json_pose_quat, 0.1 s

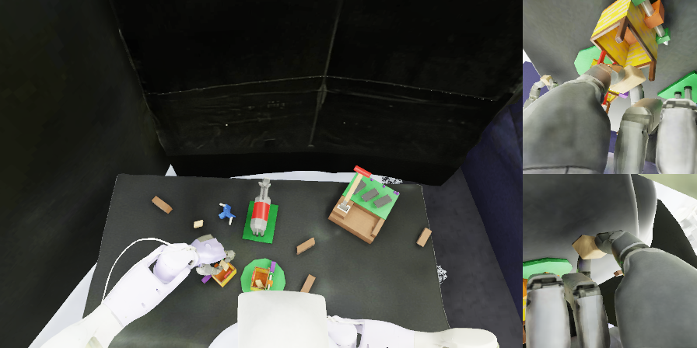R 202 -41 36, -14 49 -86, -94 -34 -4, 15, tips -36 -92 190, -36 -114 192, -18 -81 94, 4 -77 91, 19 -89 78. L 383 143 96, -9 -20 -98, 79 -61 5, 15, tips -40 89 191, -38 113 191, -19 77 97, 5 76 97, 19 85 80. Camera 75 38 1285, 47 -2 -88, -2 -100 1
{"right": {"position": [0.202, -0.041, 0.036], "rotation": [0.168, -0.793, 0.549, 0.206], "gripper": 0.015, "thumb": [-0.036, -0.092, 0.190], "index": [-0.036, -0.114, 0.192], "middle": [-0.018, -0.081, 0.094], "ring": [0.004, -0.077, 0.091], "little": [0.019, -0.089, 0.078]}, "left": {"position": [0.383, 0.143, 0.096], "rotation": [0.068, 0.893, 0.436, -0.086], "gripper": 0.015, "thumb": [-0.040, 0.089, 0.191], "index": [-0.038, 0.113, 0.191], "middle": [-0.019, 0.077, 0.097], "ring": [0.005, 0.076, 0.097], "little": [0.019, 0.085, 0.080]}}

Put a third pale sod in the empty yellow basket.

{"right": {"position": [0.201, -0.041, 0.036], "gripper": 0.000, "thumb": [-0.037, -0.092, 0.191]}, "left": {"position": [0.383, 0.144, 0.091], "rotation": [0.069, 0.894, 0.435, -0.086], "gripper": 0.000}}
